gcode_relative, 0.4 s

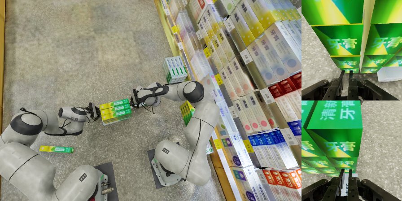R 480 -110 78, -2 63 -77, 100 2 -1, 12. L 478 143 27, 3 -63 -78, -100 -2 -2, 12. Camera 101 -24 1317, 28 -21 -94, -26 -96 13

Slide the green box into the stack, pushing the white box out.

T1 G91 G1 X0.4 Y-10.0 Z1.0 A-1.4 B-0.2 C0.0 S19.0
T2 G91 G1 X-1.0 Y30.4 Z16.3 A1.6 B0.2 C-0.3 S26.0
